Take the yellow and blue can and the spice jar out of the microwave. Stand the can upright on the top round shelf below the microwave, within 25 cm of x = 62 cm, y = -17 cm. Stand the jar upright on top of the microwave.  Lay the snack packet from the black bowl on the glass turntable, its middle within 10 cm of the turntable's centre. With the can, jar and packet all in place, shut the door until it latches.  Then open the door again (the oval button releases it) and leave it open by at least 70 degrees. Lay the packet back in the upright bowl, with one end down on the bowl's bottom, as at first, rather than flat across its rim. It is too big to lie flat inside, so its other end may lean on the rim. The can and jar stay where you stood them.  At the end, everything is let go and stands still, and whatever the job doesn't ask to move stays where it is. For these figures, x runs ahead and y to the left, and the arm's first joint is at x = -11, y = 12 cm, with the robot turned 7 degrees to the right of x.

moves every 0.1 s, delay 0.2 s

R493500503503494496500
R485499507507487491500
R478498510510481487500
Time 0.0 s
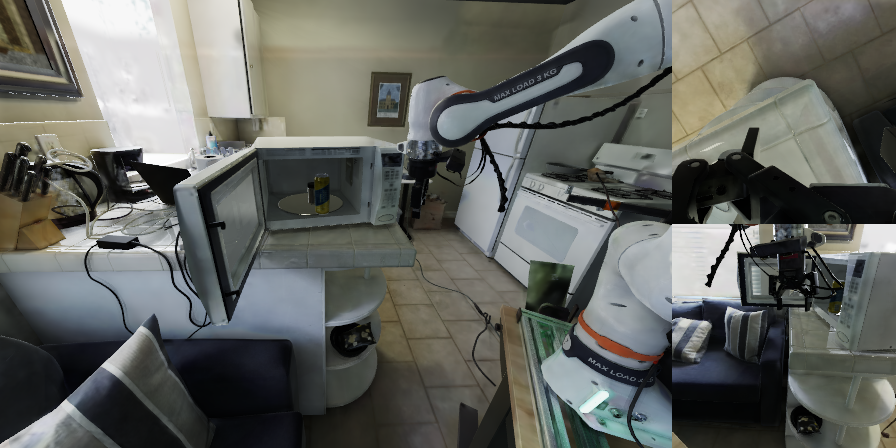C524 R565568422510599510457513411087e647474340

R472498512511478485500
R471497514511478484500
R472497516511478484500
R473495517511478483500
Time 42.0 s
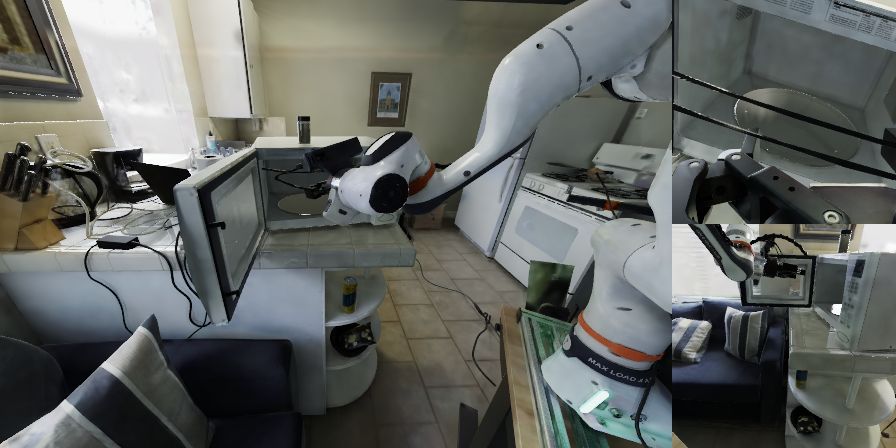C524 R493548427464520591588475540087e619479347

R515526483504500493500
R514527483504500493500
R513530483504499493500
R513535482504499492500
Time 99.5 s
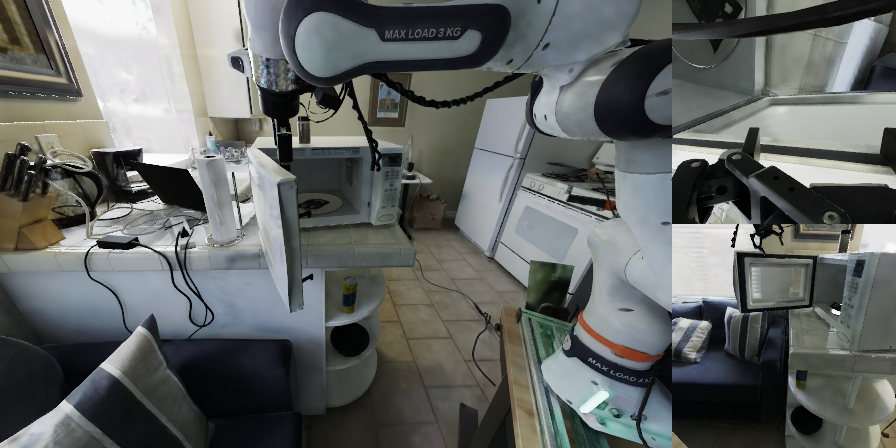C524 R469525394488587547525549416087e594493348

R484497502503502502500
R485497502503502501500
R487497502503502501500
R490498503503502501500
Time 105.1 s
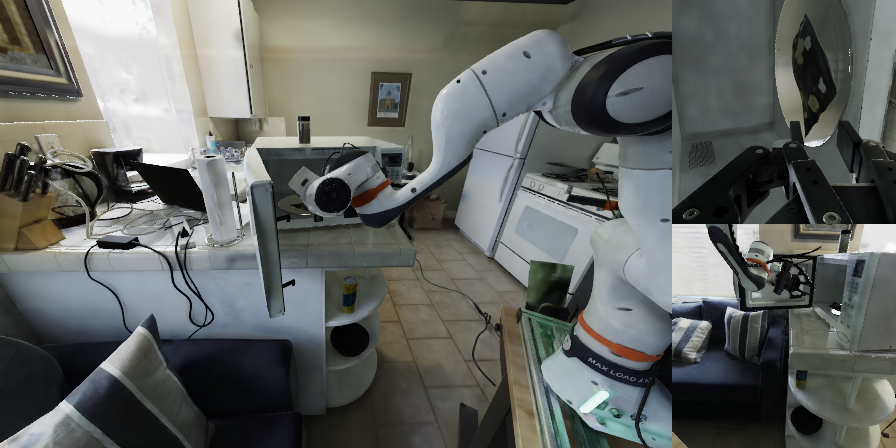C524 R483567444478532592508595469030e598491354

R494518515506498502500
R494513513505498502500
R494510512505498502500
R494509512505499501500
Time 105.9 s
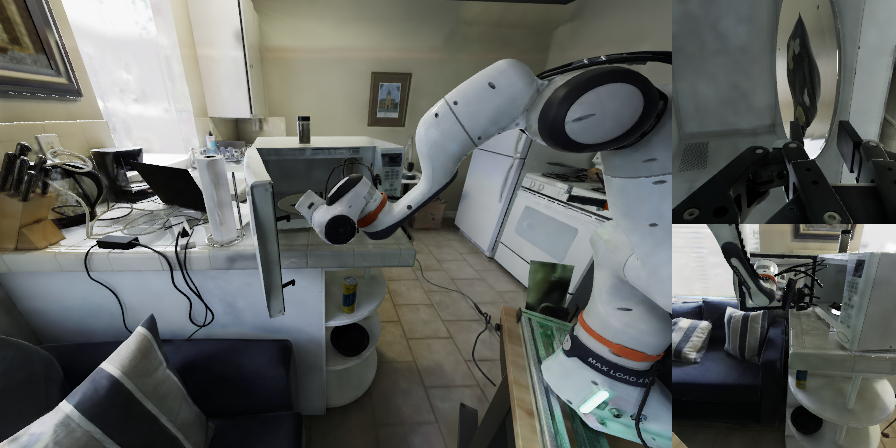C524 R484576450475523594506597478030e592496356

R494505510504500501500
R494502508503500501500
R493500507503500501500
R493499506e491507496
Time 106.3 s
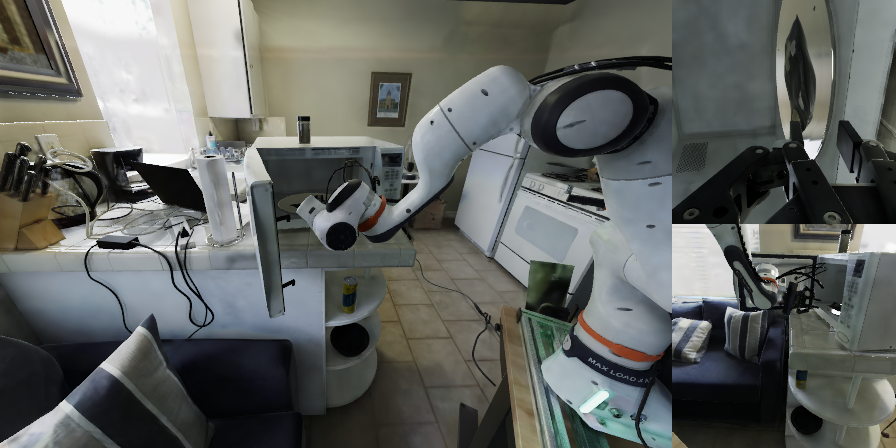C524 R484579451474521594506598479030e591497356

R494499506
R494500505
R494501504
R495501503
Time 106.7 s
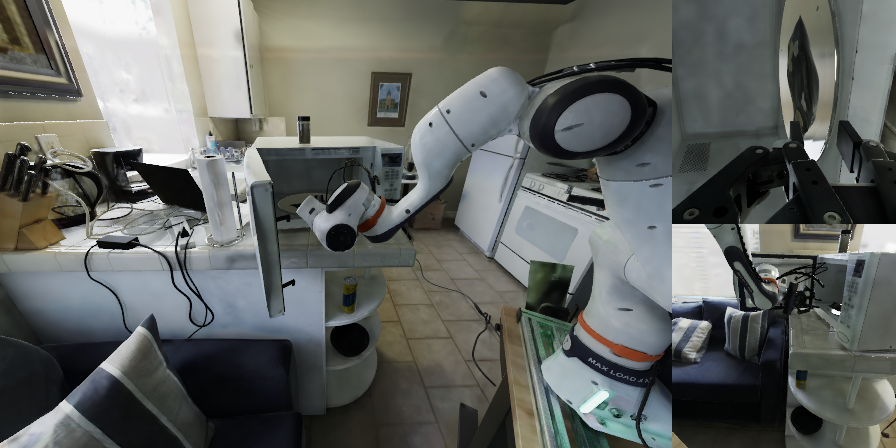C524 R483578452474519595506598481030e590498356

R497501503
hold
hold
hold
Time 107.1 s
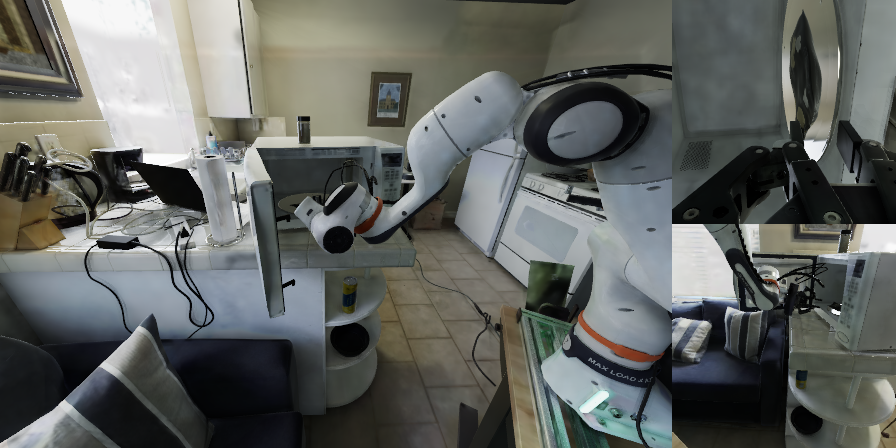C524 R482578453474518595505598482030e589499355

R501500498
R501500498
R501501506
R501502513
R499504520
R497506523
R494508525
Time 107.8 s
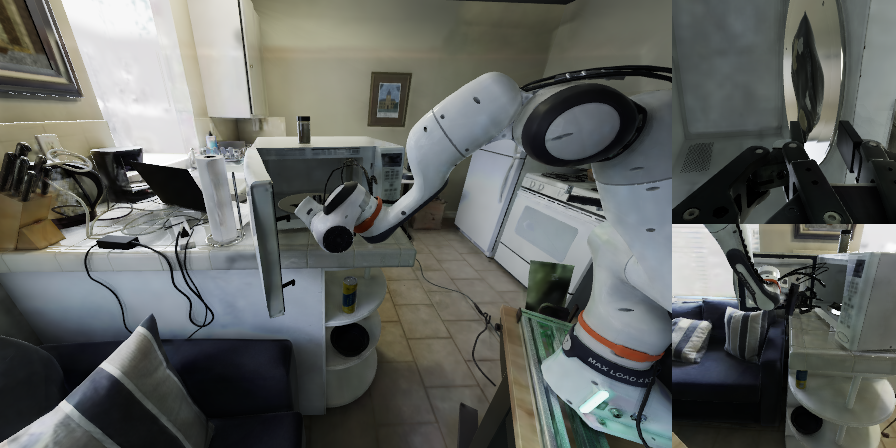C524 R482578454475518595505598483030e588500356

R492510525
R492508519
R491506517
R491504516
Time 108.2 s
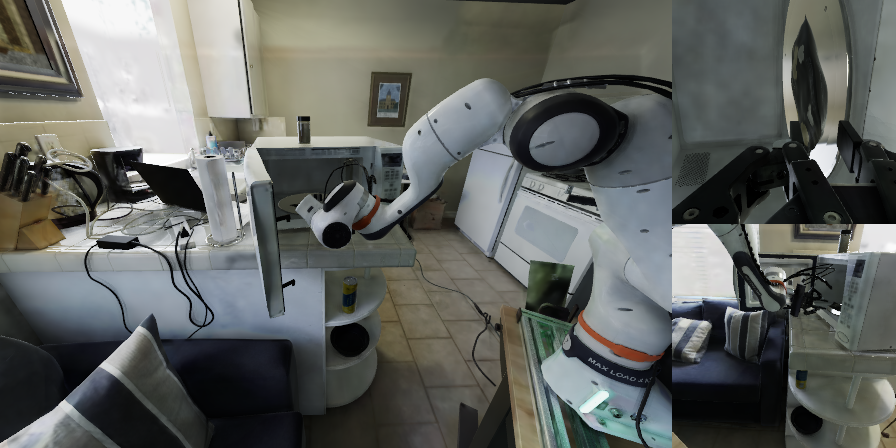C524 R482580461475518595505598482030e587503358

R492503516
R493503513
R494503512
R494503512
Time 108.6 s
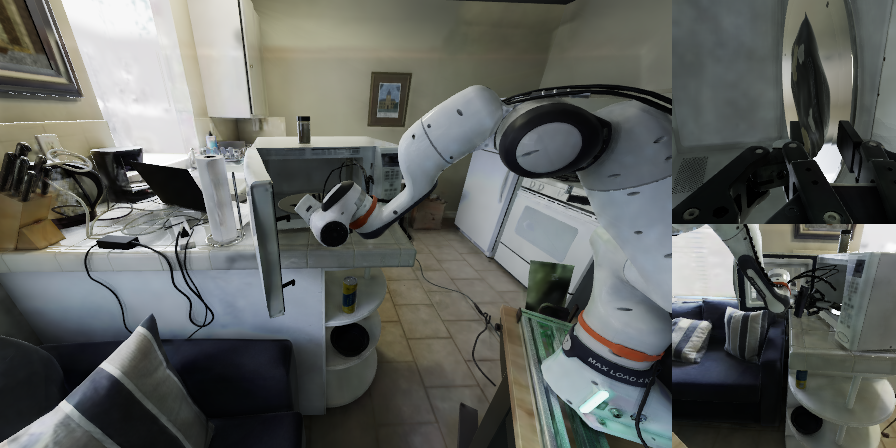C524 R481580465475518595504598482030e585505360

R494502512
R495502513
R495502512
R496503509
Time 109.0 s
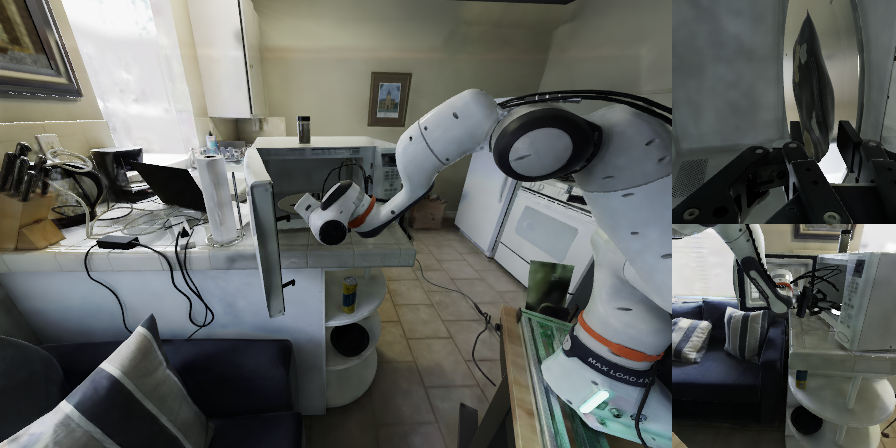C524 R480580467475518595503598482030e584506361

R497504507499499497500
R498504505499499497500
R498504504499499497500
R499504504499499497500
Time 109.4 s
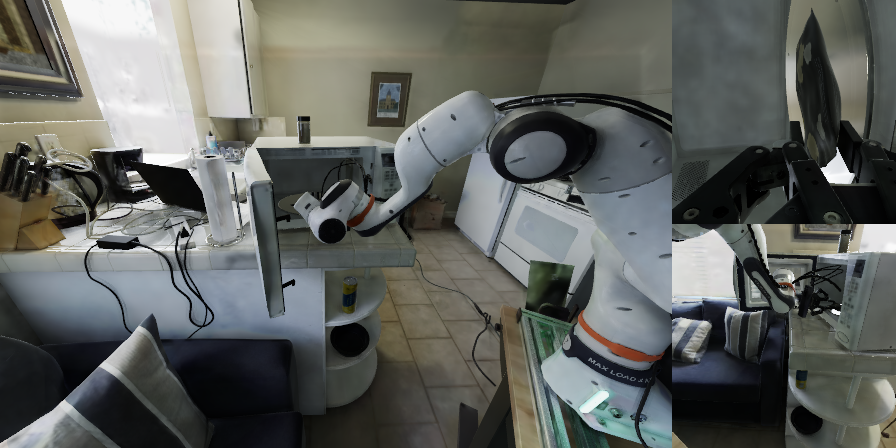C524 R479580468475518595503598482030e584507362

R499504503
R499504503
R499504502
R500504500
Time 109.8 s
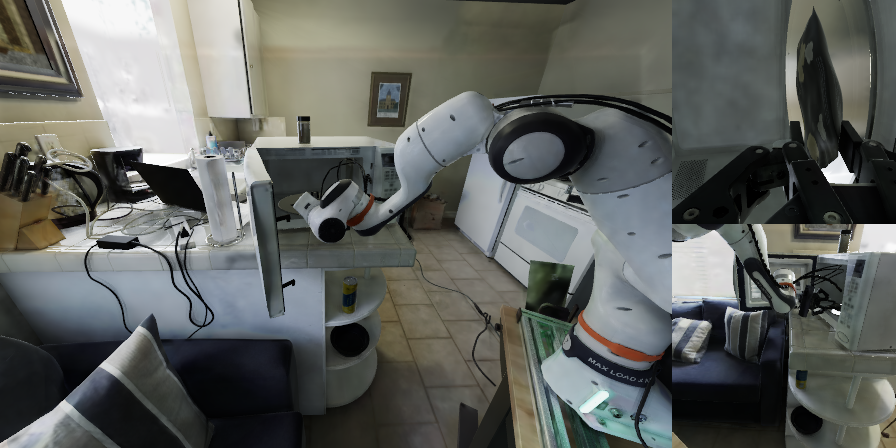C524 R479580469475518595505598482030e584507363

R500504499
R500504499
R500504499499500500470
R500504499499500500470
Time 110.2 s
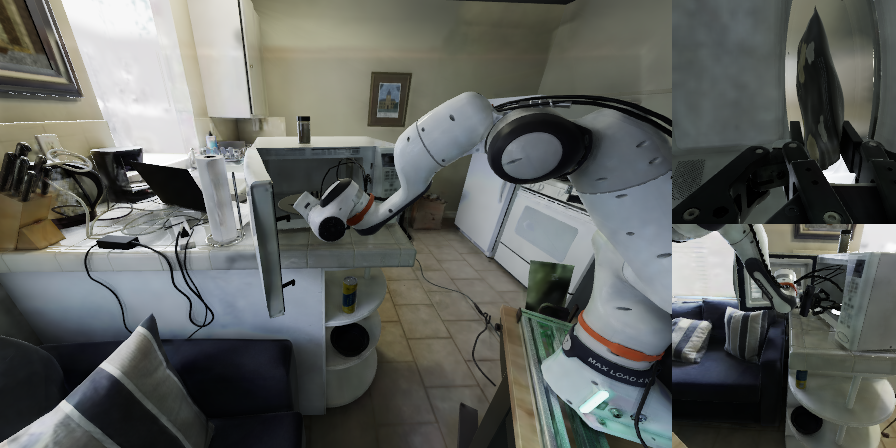C524 R479580470475519595505598482030e584508363

R501503499500500500473
R501498500501500501483
R501494500501500501492
R500494500501500501495
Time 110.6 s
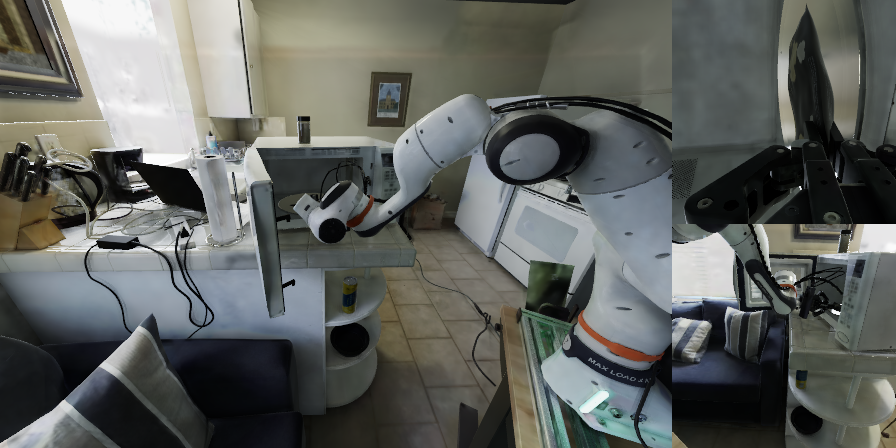C524 R478582469474520595506598481007e584508364

R500494500501500501495
R501494500501500501495
R501495500
R501496500
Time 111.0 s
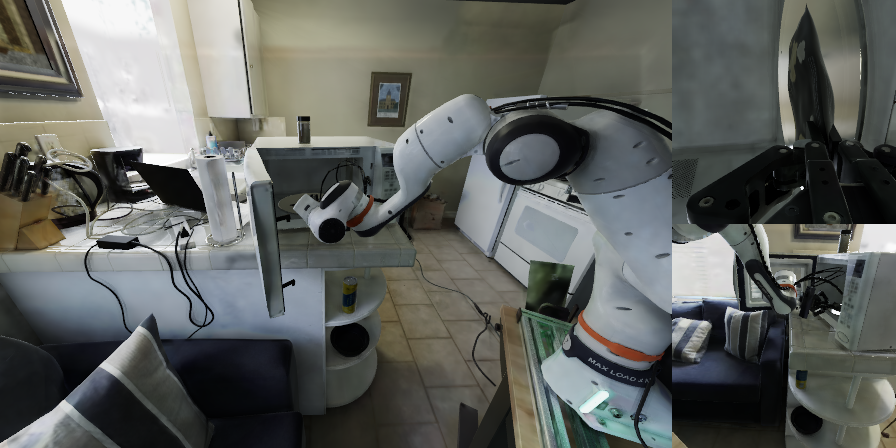C524 R478582469474520595506598481006e584508364

R502496500
R502497500
R502497499
R502498499
R502500498
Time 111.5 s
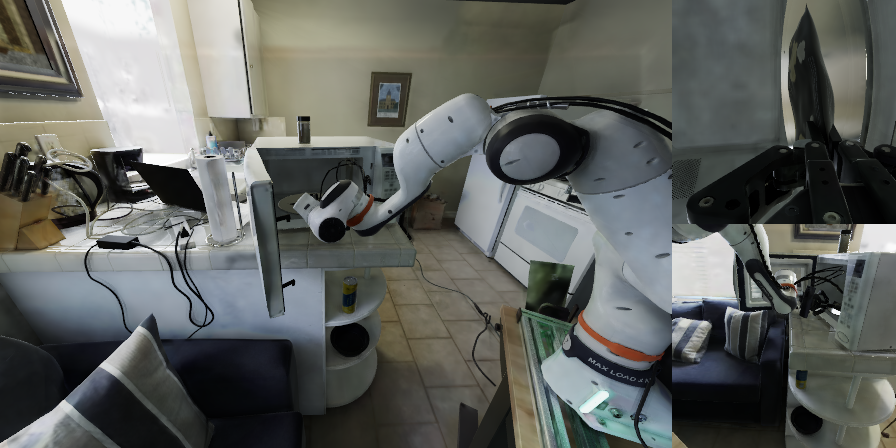C524 R478581470474519595506598482006e584508364

R502500498
R502501498
R502501498
R502500499
hold
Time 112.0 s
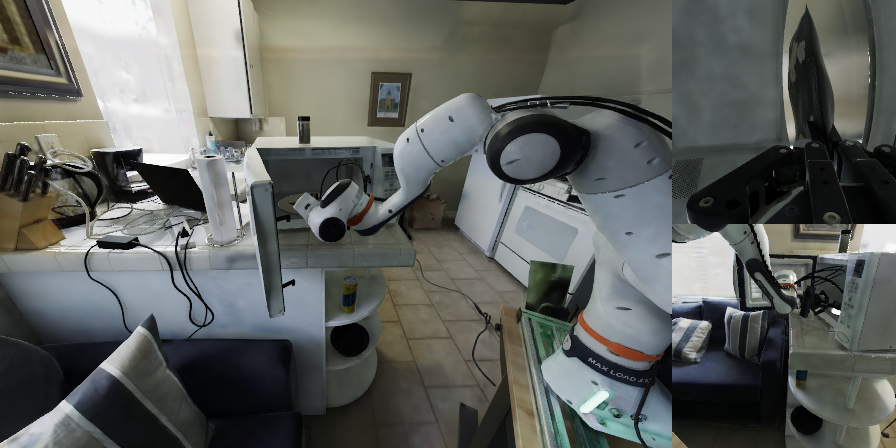C524 R478581470474519595505598482006e584508363

hold
hold
hold
hold
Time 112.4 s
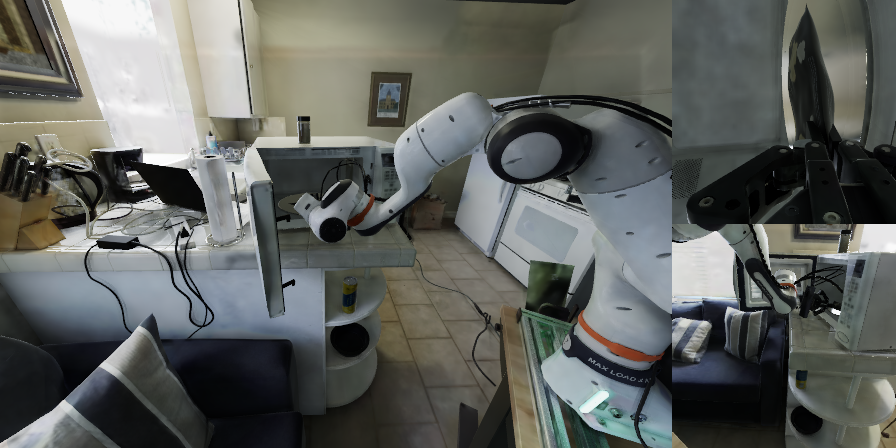C524 R479581469474519595505598482006e584507363

hold
R500490496
R501479492
R505473479
R510472468
R514474459
R514481464499501497495
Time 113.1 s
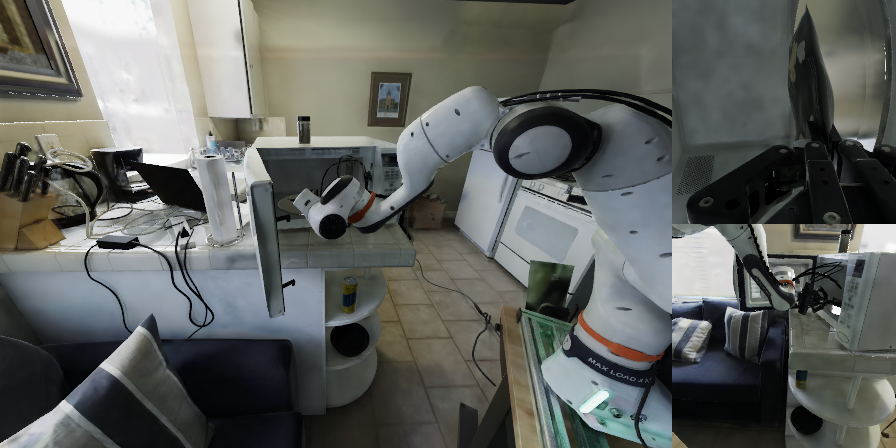C524 R478576467474518595504598483006e586505361

R519486463500500492495
R523490462500499487495
R526492459501498484495
R523493466501498486495
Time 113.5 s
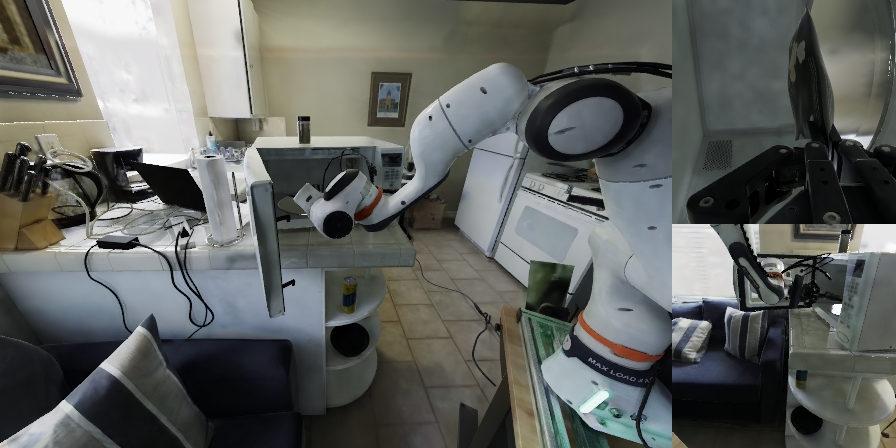C524 R482569455473516595507599485006e592496355

R523493467502497485495
R523494469502496483495
R524494468503495480495
R524493466504495479495
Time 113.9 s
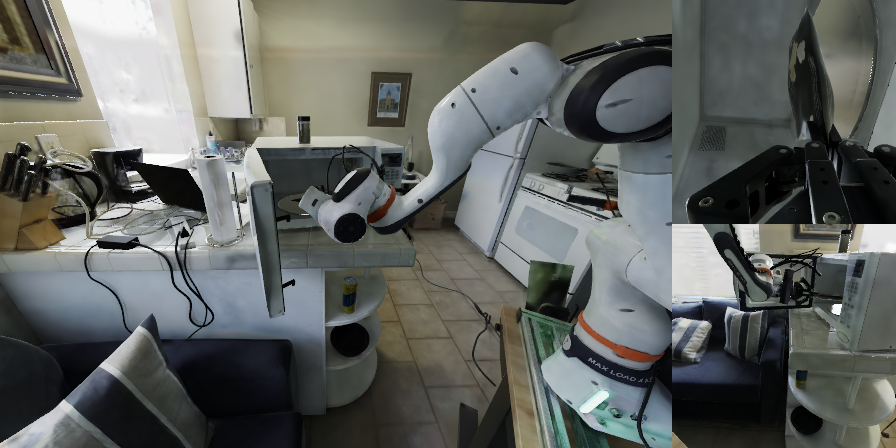C524 R487567445472518594521597488006e598490351

R523492465505494479495
R523491465505494479495
R522493465505494480495
R522494465505494480495
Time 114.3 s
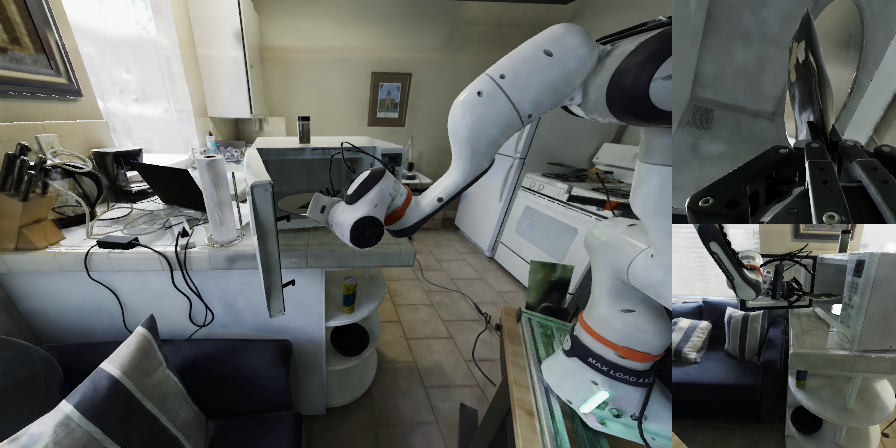C524 R494566435470519593539592494006e606485348

R522498462506494479495
R522501459506495479495
R521503461505495480495
R520507461505496481495
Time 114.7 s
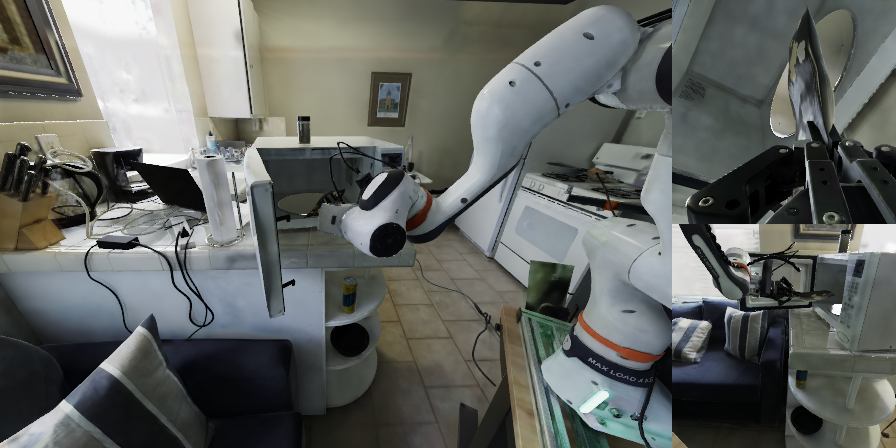C524 R500566424468520593556583502006e612482345

R520509461504497481495
R521512460504498480495
R515508470503499485495
R515509470503499485495
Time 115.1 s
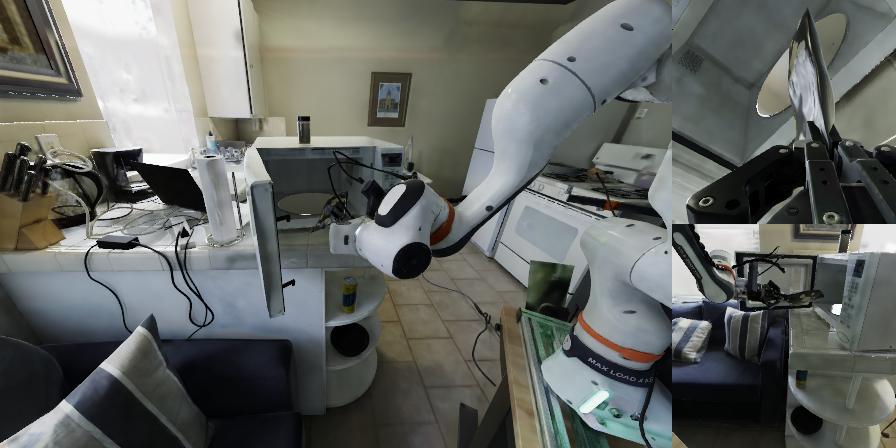C524 R505570411466520592569571510006e617480342

R515510469503499484495
R517513464504499482495
R513509470503499486495
R513510468503499485495
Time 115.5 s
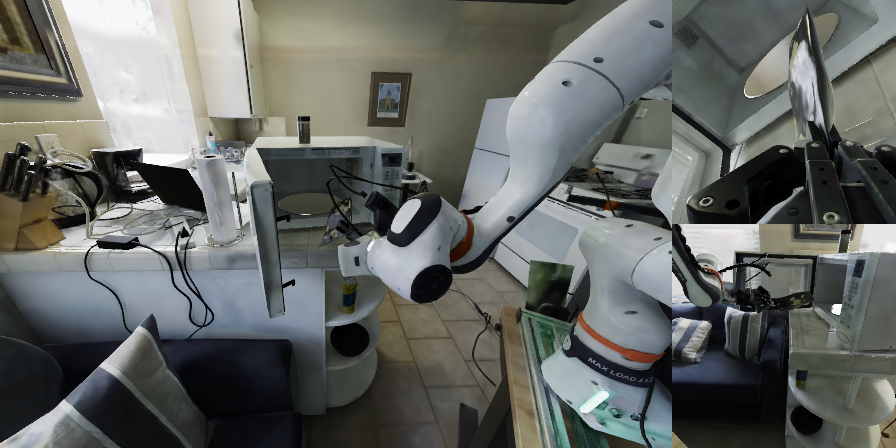C524 R509574403466520592577562515006e619479340

R514511467503499484495
R516513463503499482495
R512509470503499486495
R512510468503499485495
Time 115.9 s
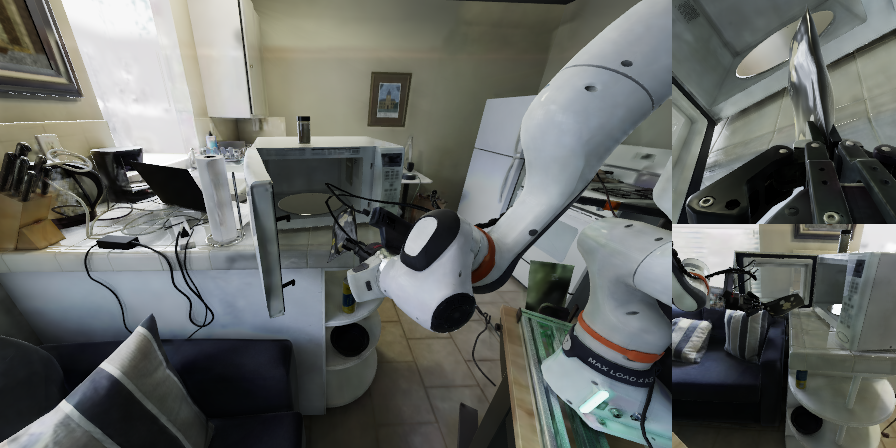C524 R514579391466521592585548520006e619479338

R513512467503499484495
R515515463503499482495
R511512470502499486495
R509514472503499486495
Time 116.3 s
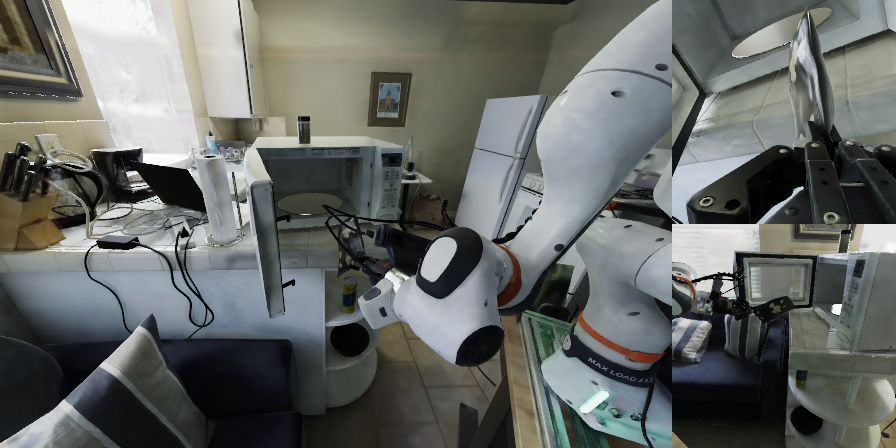C524 R519583381466522592590535525006e619479335

R508517475503499485495
R509523475504499483495
R509528473504499481495
R508533475505498480495
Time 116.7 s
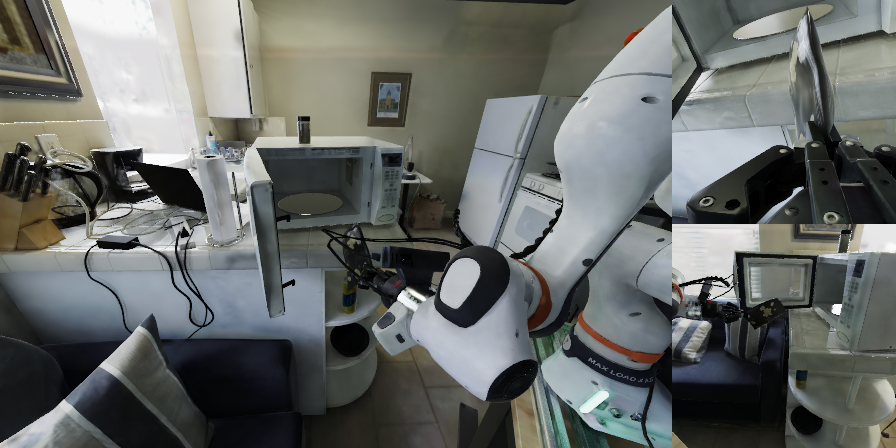C524 R522586374465522591592525529006e619479333

R506537478505498480495
R504540484505498480495
R503542488505498480495
R502547493505498479495
